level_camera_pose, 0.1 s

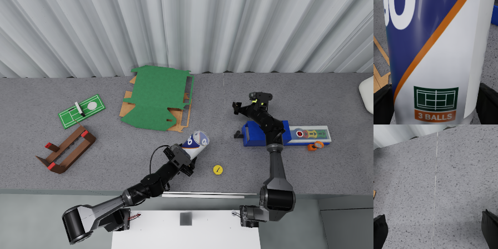R 264 902 465, -25 68 69, 95 30 5, 92. L 5 908 246, 50 56 67, 73 15 -67, 74. Camera 1056, 0 92 38, 100 0 0
R566726366475568569595530505092 L501727312550556567573515433074

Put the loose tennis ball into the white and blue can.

R575727369482569570597524502092 L501727312550556567573515433033
